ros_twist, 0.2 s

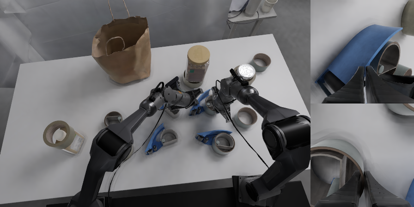R 323 -248 44, -2 1 -100, -99 -14 1, 4. L 368 -156 71, 13 -67 -74, 10 -73 68, 0. Camera 15 14 871, 42 1 -91, -11 -99 -6

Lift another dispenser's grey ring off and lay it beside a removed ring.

right_twist: {linear: {x: -0.009, y: 0.013, z: 0.001}, angular: {x: 0.02, y: 0.01, z: -0.31}}
right_gripper: {position: 0.000}
left_twist: {linear: {x: 0.002, y: 0.000, z: 0.000}, angular: {x: 0.00, y: -0.02, z: 0.02}}
left_gripper: {position: 0.000}
